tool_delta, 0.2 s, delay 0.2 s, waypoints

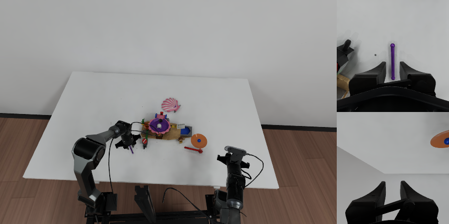R 343 877 360, 27 58 77, -95 5 29, 23. L -199 1017 458, 0 100 0, -89 0 -45, 22. Camera 1053, 2 82 57, 100 -3 0

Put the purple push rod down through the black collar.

R500500500499500501500 L501499511500501500499
